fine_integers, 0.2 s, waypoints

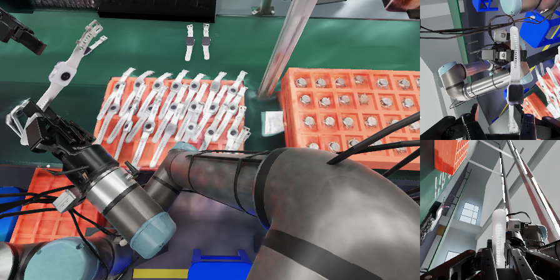R 269 306 376, 67 70 25, -40 6 92, 21. L 343 288 465, -50 -80 -33, 48 6 -88, 59. Camera 75 -5 710, 39 1 -92, 1 -100 -1
26933,30621,37639,3276,15064,16975,2126,34254,28846,46525,-11279,-22115,17529,5868

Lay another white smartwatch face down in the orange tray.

28824,33526,33534,3398,17485,15270,2,34254,28846,46525,-11303,-22104,17556,5833
